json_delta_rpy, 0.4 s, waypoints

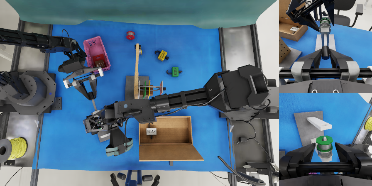R -135 129 117, -19 44 -87, -31 82 48, 52. L -23 177 113, -88 -34 -34, -36 93 0, 18. Camera -132 -15 771, 19 0 -98, 2 -100 1

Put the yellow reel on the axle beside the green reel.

{"right": {"position": {"x": 18.7, "y": -13.2, "z": 43.0}, "rotation": {"roll": -0.5, "pitch": 0.7, "yaw": -3.2}, "grip": 0.92}, "left": {"position": {"x": 0.0, "y": 0.2, "z": -0.2}, "rotation": {"roll": 0.0, "pitch": 0.0, "yaw": 0.1}, "grip": 0.22}}
